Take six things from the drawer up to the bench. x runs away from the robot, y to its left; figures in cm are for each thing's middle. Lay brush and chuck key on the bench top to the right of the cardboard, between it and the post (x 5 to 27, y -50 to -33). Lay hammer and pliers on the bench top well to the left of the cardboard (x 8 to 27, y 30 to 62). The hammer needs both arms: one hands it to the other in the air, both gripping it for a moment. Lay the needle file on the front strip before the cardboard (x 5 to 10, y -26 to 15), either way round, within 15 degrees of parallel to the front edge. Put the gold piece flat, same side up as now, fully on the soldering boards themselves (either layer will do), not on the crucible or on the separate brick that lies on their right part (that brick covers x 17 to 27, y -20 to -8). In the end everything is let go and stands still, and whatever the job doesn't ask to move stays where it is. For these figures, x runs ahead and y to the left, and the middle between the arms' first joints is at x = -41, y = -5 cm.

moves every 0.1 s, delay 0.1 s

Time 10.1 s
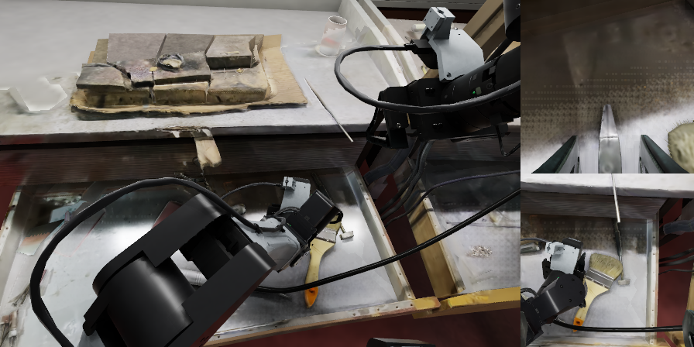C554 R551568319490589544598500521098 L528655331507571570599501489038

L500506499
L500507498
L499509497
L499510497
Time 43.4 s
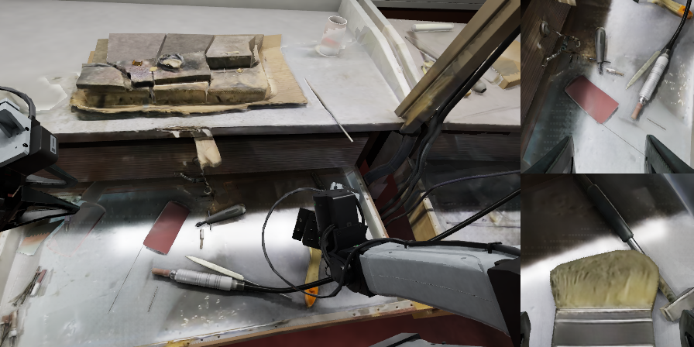C554 R548645322516576563597499476094 L440593302563572527539501408045

hold
hold
R498507498
R496514497500501500500
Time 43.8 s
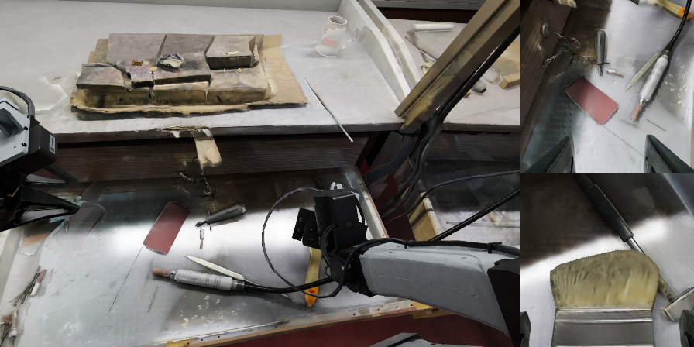C554 R548645322516576563597500476094 L440593302564572528539501408045

R496518494
R498516494499504499500
R501509496500504500500
R503503499500504500500
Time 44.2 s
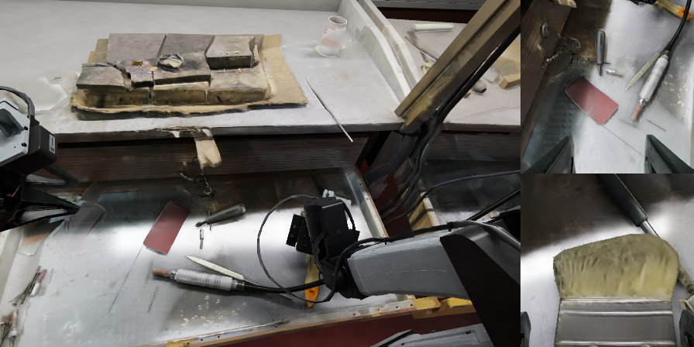C554 R546650321515576563597499477094 L440593302564572528539501408045

R503499500501503500500
R503499501
R503499501
R502499501
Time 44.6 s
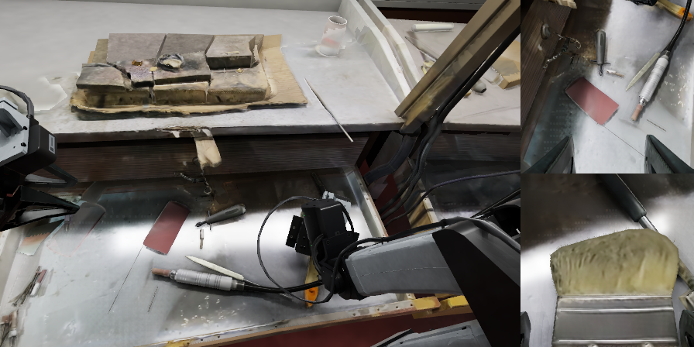C554 R546651321516576563597500476094 L440592302564572528539501408045

R502504500
R502508499
R503515496
R503518494
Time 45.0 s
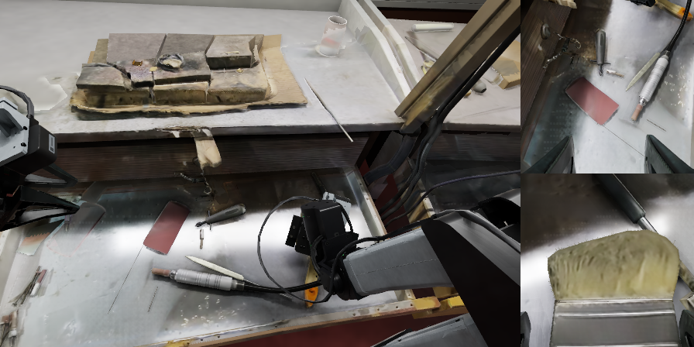C554 R546652321517575564597500475094 L440592302564572528539501408045

R502515495
R502509496
R501502499
R501501498
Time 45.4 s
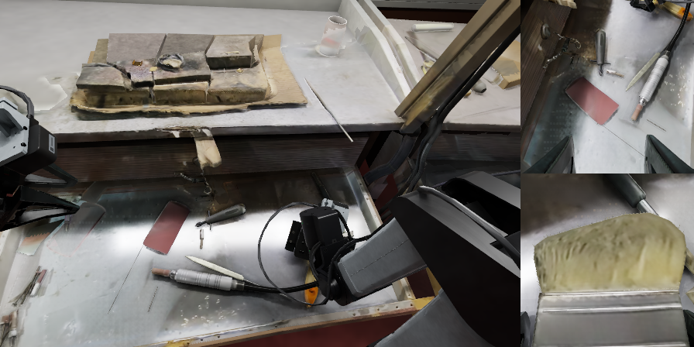C554 R547656320517575563597500474094 L440592302564572528539501408045

R501501498499500499460
R501500498499500499460
R501500498499500499460
R500500499499500499460
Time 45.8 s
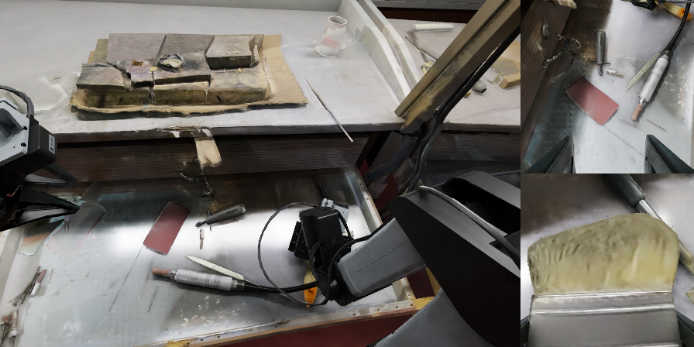C554 R547656320517575563597500474079 L440592302564572528539501408045

R500500499499500499460
R500497502499499499490
R499492506501498499490
R496483517504497498490
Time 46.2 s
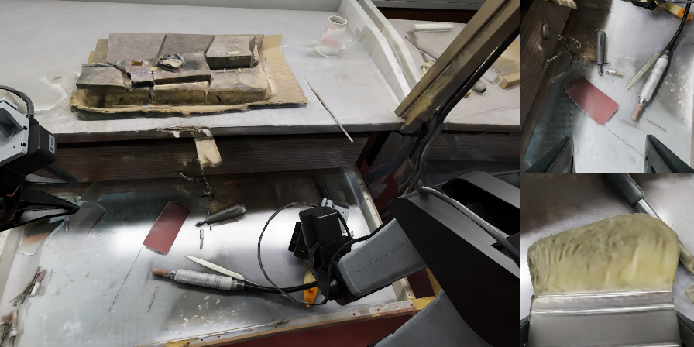C554 R547656320518576563596500474079 L440592302564572528539501408045

R493476527507496498490
R489462542512494497490
R485451553517493496490
R489460542514495496490
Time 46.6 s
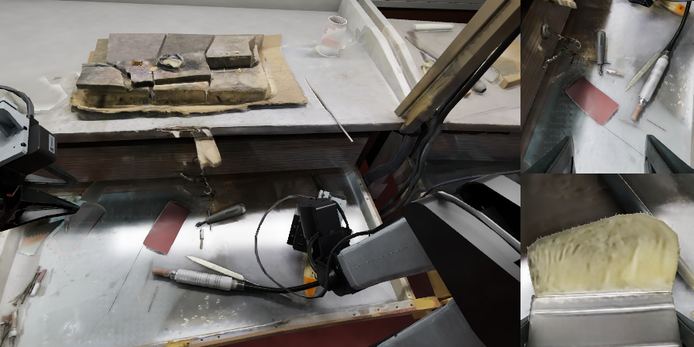C554 R545651326517573566597498478079 L440592302564572528539501408045

R495474526509497497490
R499484514505498498490
R498485512505499499490
R498485512505499500490
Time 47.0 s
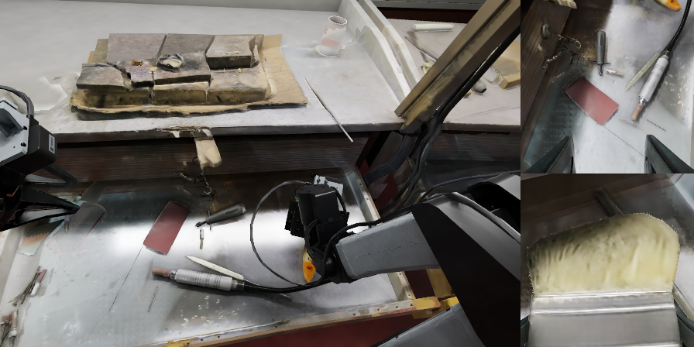C554 R543646331517569570598496481079 L440592302564572528539501408045

R498485512505500501490
R498487511505500501490
R500492507503500500490
R501497503
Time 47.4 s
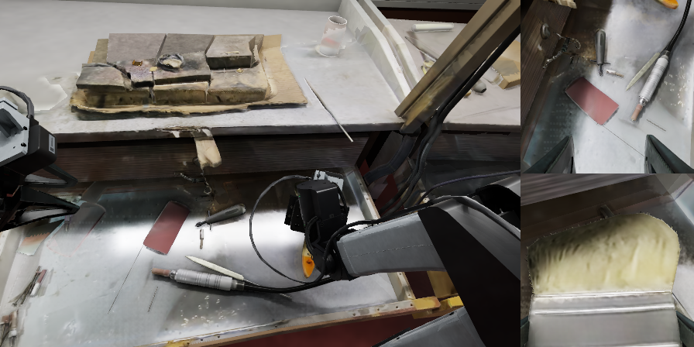C554 R543643333516567573598497481079 L440593302564572528539501408045

R500497502
R499498502
R500498502
hold
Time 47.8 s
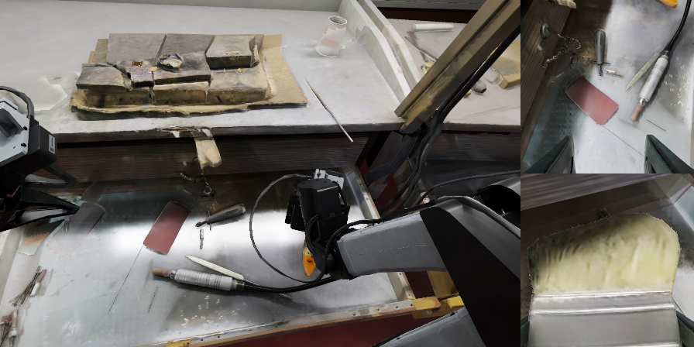C554 R543643334517566573598496481079 L440593302564572528539501408045

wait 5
R495488506503499500490
R491476512506497499490
R484457508508496498490
R480446500507496496490
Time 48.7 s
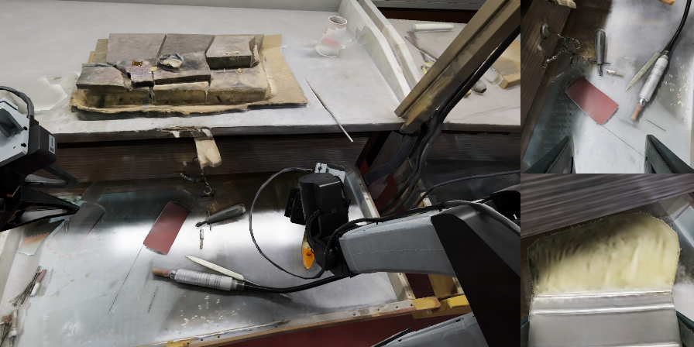C554 R542637337516562577598498481079 L440593302564572528539501408045

R477438490506496497490
R479435487506498498490
R483434487504499499490
R486434490
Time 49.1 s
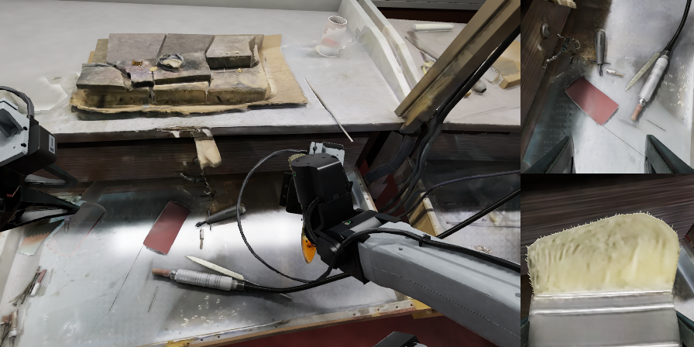C554 R535617334514559580599493488079 L440593302564572528539501408045

R491433502502501502490
R494433510501500502490
R501443527499499502490
R506453539496498501490
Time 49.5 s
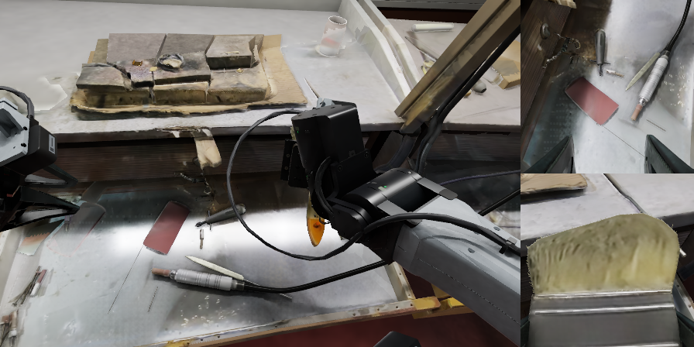C554 R532593335514557581599494487079 L440593302564572528539501408045

R508477544493497500490
R504496541491494499490
R503505538490493499490
R499508526492493499490
